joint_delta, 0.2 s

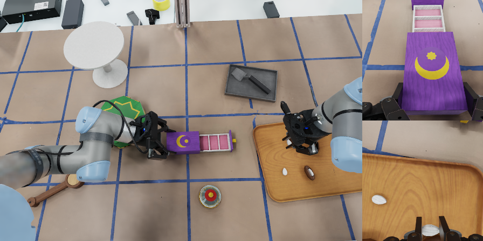R joints 70 -88 131 -129 -80 -123, 419 -334 58, -2 18 -98, 97 24 2, 23. L joints -91 -112 -131 -25 45 87, 440 44 29, 0 -71 -71, -100 -1 0, 71. Camera 180 -19 796, 41 4 -91, -2 -100 -5

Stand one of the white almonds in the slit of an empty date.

R329519467640628380499 L500500500500500500480
